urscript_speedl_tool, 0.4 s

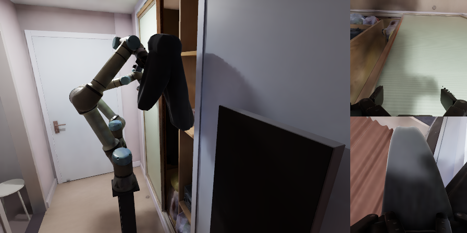R -125 60 1010, 40 48 -78, 74 33 59, 47. L -221 348 1747, 43 89 16, -37 1 93, 88. Camera 1765, 0 29 96, 100 0 0

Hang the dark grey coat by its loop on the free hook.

speedl(in_tool([-0.006, -0.007, 0.005, -0.02, 0.01, -0.02]), a=5) # right
rq_move(232) # right
speedl(in_tool([0.000, 0.000, 0.000, 0.00, 0.00, 0.00]), a=5) # left
rq_move(0) # left
